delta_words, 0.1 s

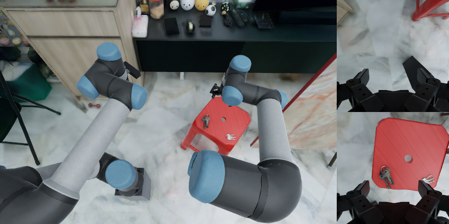R 277 827 515, -1 100 2, 86 2 -51, 85. L -202 735 474, 1 100 -2, 74 -2 -67, 85. Camera 1026, 0 88 48, 100 0 0

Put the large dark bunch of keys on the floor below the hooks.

R left 38 down 114 near 1 tipnear 1 ccw 11 L right 0
